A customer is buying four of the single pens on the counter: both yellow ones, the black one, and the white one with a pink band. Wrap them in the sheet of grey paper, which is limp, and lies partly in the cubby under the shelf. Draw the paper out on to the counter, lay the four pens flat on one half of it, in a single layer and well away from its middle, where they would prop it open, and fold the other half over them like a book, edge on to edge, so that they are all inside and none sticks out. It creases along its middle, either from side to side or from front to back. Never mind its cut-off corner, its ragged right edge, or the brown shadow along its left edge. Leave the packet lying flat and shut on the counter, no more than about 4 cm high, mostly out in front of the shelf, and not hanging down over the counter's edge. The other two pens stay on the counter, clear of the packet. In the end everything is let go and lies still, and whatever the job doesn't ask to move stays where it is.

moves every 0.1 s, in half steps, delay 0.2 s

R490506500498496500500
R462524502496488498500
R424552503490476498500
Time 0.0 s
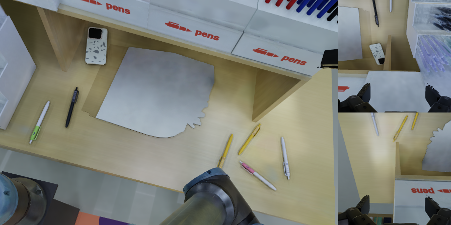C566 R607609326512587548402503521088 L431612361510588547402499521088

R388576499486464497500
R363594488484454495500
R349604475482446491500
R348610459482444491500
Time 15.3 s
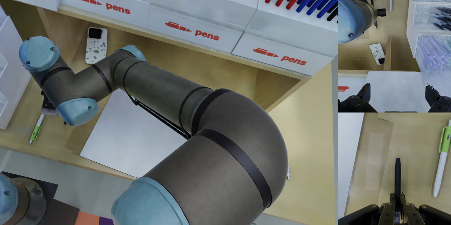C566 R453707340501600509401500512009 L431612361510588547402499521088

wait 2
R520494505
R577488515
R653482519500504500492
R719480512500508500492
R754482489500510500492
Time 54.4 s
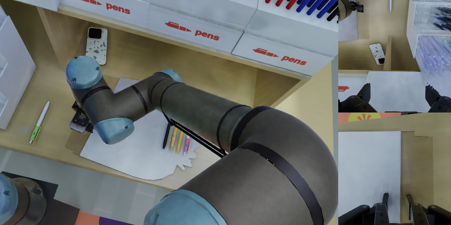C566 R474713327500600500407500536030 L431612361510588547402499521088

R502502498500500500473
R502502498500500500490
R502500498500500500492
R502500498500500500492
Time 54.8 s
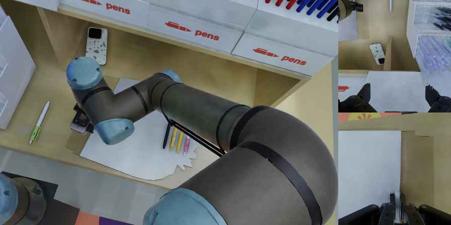C566 R474714327500600500407500536009 L431612361510588547402499521088

R500500498500500498492
hold
hold
hold
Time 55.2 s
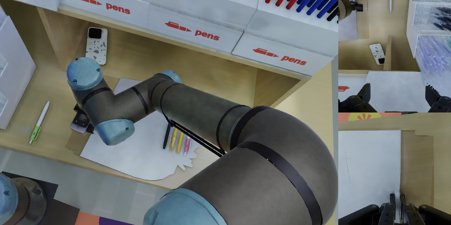C566 R474714327500600500407500536009 L431612361510588547402499521088

hold
R502466502496500502492
R506432500494500502492
R514402499492498504492
R522404497492498504492
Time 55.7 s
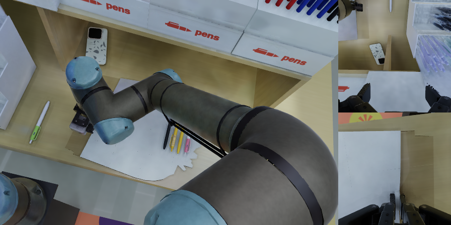C566 R474711326500600498407501536009 L431612361510588547402499521088

R534408494492496504492
R540412492494496502492
R528444495
R510474500
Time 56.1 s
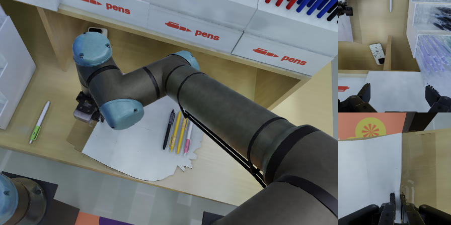C566 R479695326498600493406500534009 L431612361510588547402499521088

hold
hold
R522472495498498502492
R546446490494496502492
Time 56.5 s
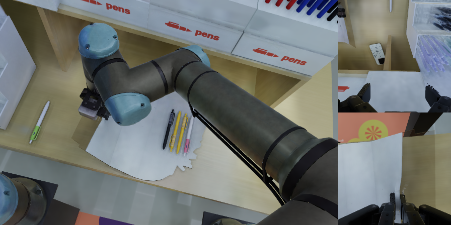C566 R481690325498600492406500533009 L431612361510588547402499521088

R569430485494494502492
R573438483494492502492
R557458487498494502492
R542476490498496500492
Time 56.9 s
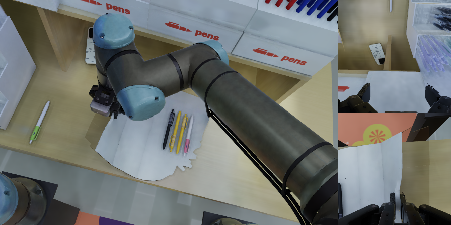C566 R491680323497599489405500530009 L431612361510588547402499521088

R530488491498496500492
R532486491
R532486491
R528488493500498500492
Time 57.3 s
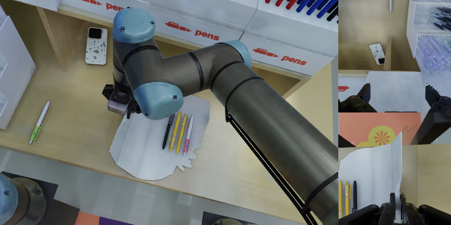C566 R497676322496599488404500528009 L431612361510588547402499521088

R530490493
R532492493498496500492
R534492491
R534494491498496500492
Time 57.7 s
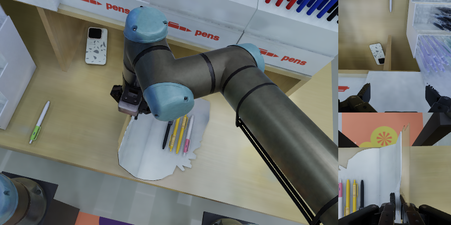C566 R503674320496599487404500526009 L431612361510588547402499521088

R532494491
R530494493500496500492
R530496493
R532498491500496500492
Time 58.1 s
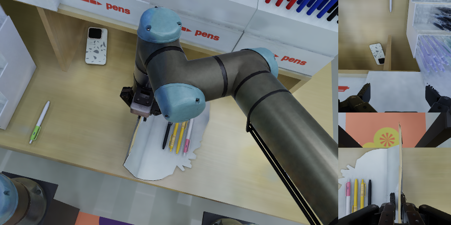C566 R508673319496599486403500525009 L431612361510588547402499521088

R536500490
R534500491500496500492
R534502491
R530500491500496498492
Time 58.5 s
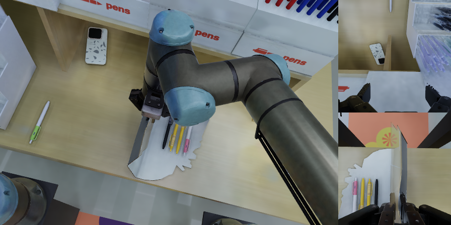C566 R514673318496599486403500523009 L431612361510588547402499521088

R532502491
R532504493500496500492
R534508491
R532508493502496500492
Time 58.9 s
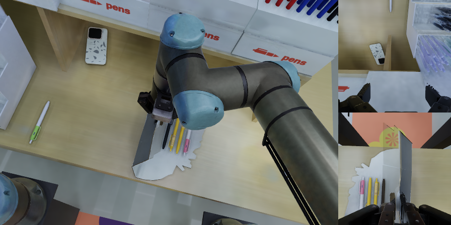C566 R519673317497599486402500521009 L431612361510588547402499521088

R532508491
R530506493500496498492
R528508493500496500492
R528512493
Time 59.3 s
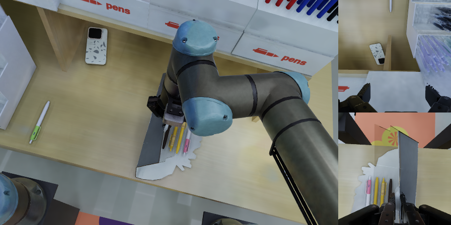C566 R526675315497599487402500519009 L431612361510588547402499521088

R530514491502496500492
R530514493
R530512493
R528512493502498500492
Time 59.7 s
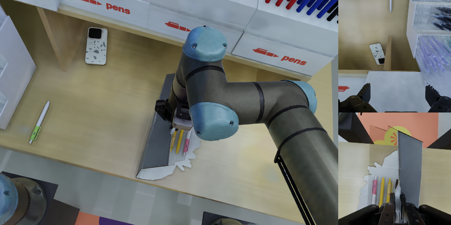C566 R530677314498599487401500517009 L431612361510588547402499521088

R526514493
R526518493502496500492
R528520493
R528520493502496498492
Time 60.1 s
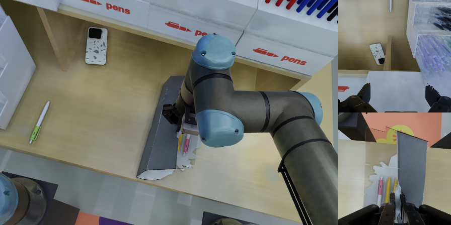C566 R535680313498599488401500515009 L431612361510588547402499521088

R526518493
R524516493502498500492
R522518493502498500492
R522522495
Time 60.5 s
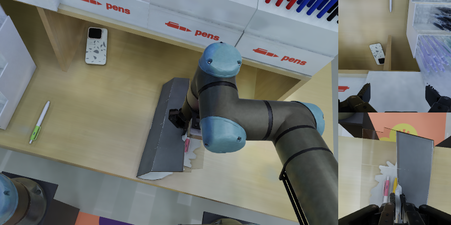C566 R540683312499599489401500513009 L431612361510588547402499521088

R522526495504498500492
R522526495504498500492
R522524493
R518520493
